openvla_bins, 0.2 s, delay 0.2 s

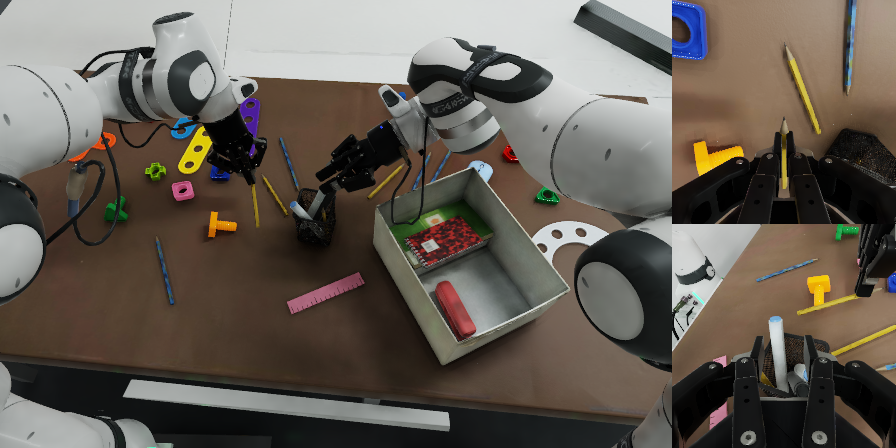R -22 -81 849, -84 49 24, -19 -68 71, 37. L -185 -99 956, 23 68 70, 97 -22 -10, 6. Camera 847, -2 -51 -86

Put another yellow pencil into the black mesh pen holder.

139 118 131 111 150 138 108 132 122 113 147 148 136 0
